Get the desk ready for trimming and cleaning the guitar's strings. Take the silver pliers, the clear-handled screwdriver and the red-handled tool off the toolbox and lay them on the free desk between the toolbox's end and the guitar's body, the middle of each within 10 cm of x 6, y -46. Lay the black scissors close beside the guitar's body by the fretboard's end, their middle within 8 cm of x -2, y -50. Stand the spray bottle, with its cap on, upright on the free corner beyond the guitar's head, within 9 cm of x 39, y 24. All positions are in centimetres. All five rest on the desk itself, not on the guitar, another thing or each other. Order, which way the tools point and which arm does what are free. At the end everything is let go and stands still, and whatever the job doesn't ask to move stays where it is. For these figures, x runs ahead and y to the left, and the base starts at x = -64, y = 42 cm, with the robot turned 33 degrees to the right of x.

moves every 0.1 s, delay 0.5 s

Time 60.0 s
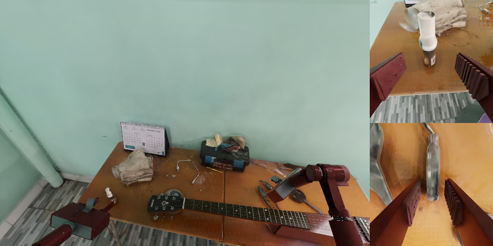C539 R601688361504594533582478553028e610647251 L414673341521559578597500475060e388641192 E500539

R499490497
R500490498
R500490499
R500490500
R500490501
R500494500
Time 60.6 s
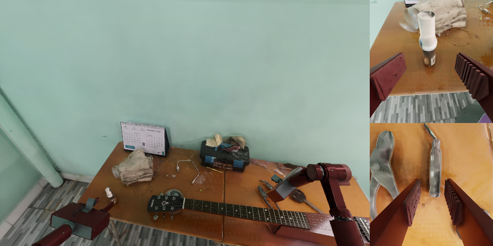C539 R600684360503594533582478554028e610647252 L414673341521559578597500475060e388641192 E500539

hold
hold
hold
R494498506499496500500e498499508
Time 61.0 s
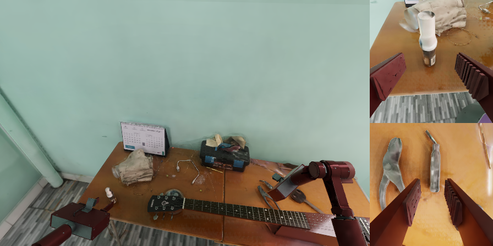C539 R600681360503594533582478554028e611646253 L414673341521559578597500475060e388641192 E500539

R478490520497487497500e493495530
R462479535496476494500e488489553
R454468544495470492500e484480567
R458461543495470490500e484474569
R466461535496474491500e486473558
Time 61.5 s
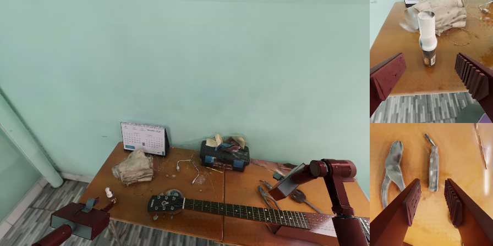C539 R600680360503595532581479555028e609645258 L414673341521559578597500475060e388641192 E500539

R481473522498484494500e491481536
R493488509500494497500e497492514
R498498502
R500500500
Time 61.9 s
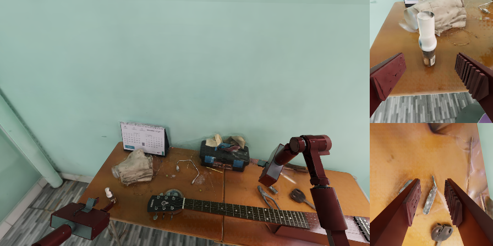C539 R582668376502596526548476584028e605639277 L414673341521560578597500475060e388641192 E500539

hold
hold
R497500504499498500500e497498504
R488501514498492498500e490492513
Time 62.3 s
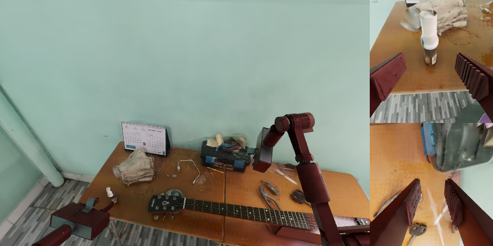C540 R581666378504597525534475590028e605638286 L418678338521560578597500474060e392646189 E500539

R477502525497485496500e481486523
R468500532496480495500e474479530
R464498534496476494500e471474533
R464496532496475493500e470471531
R468494528496478492500e471471528
R475494521497482493500e477475521
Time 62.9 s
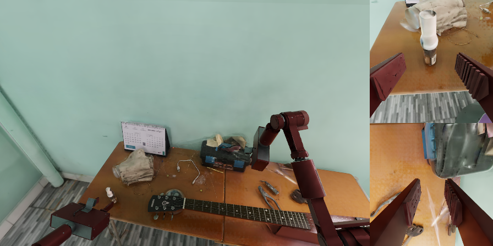C540 R574667385505598522518478596028e599633293 L418678338521560578597500474060e392646189 E500539

R484496512498489496500e486485512
R494498504500496499500e495494504
hold
hold
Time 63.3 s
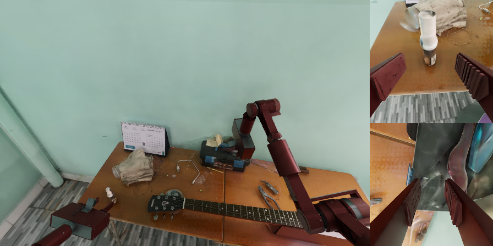C539 R557661399508598518484483597028e586620306 L414673341521560578597500475060e388641192 E500539

hold
hold
R501501502501502500500
R503503503502503500500
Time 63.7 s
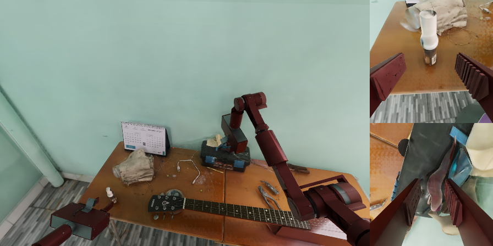C540 R556665399509598518474485595028e584620307 L418678338521560578597500474060e392646189 E500539

R503503503502503500500
R503503502502503500500
R502503501e493504495
R501504500501501500500e491504495
R500504501
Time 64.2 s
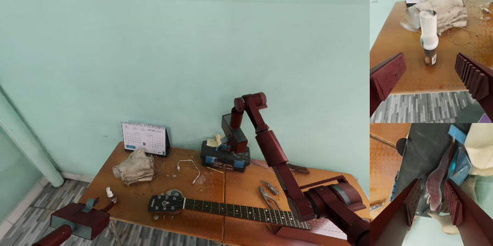C540 R557666400510598519476483596028e584621306 L418678338521560578597500474060e392646189 E500539

R500505501501502501500
R500504501
R500504500
R500504501e492501498
